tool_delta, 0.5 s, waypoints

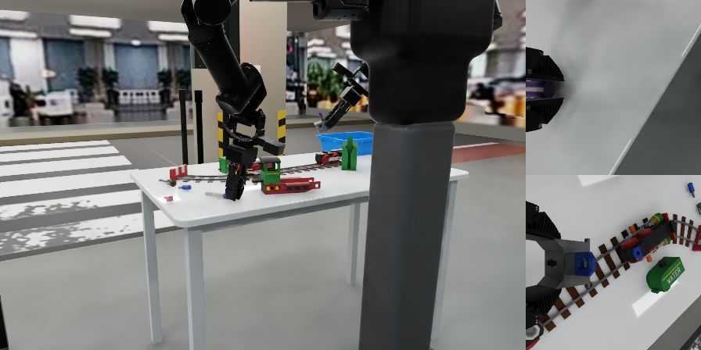R 242 150 1480, -64 77 2, -1 -4 100, 48. L -82 327 1114, -17 98 8, -53 -2 -85, 17. Camera 344, 0 23 97, 100 0 0

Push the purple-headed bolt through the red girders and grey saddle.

R503495503501499476455 L503510457502499507483
